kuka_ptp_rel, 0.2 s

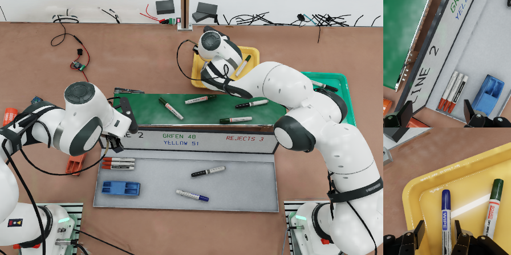R joints 32 61 0 -63 -27 142 79, 751 -108 61, 46 -5 -89, -42 -89 -17, 48. L joints 2 -28 -45 -150 -25 127 44, 290 249 206, -1 -1 -100, -92 -38 1, 76. Camera 7 3 1092, 34 -3 -94, -1 -100 3

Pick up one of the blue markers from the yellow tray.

R: PTP_REL {A1 -0.54, A2 1.77, A3 0.06, A4 0.66, A5 -0.29, A6 1.54, A7 -0.42}
R: GRIP(48.7)
L: PTP_REL {A1 -1.36, A2 1.91, A3 5.31, A4 -0.24, A5 -4.80, A6 2.70, A7 6.98}
